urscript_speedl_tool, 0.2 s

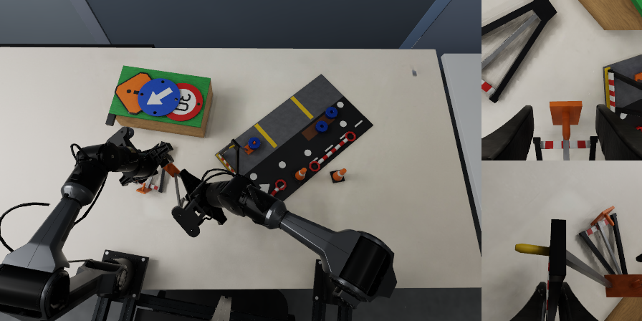R -116 831 152, -47 88 7, -62 -39 68, 8. L -202 828 249, 33 90 28, 78 -43 45, 52. Camera 970, 1 95 30, 100 -1 0

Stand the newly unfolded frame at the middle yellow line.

speedl(in_tool([-0.003, 0.002, -0.003, 0.00, 0.00, 0.01]), a=5) # right
rq_move(255) # right
speedl(in_tool([0.003, -0.003, -0.117, 0.00, 0.00, 0.00]), a=5) # left
rq_move(123) # left
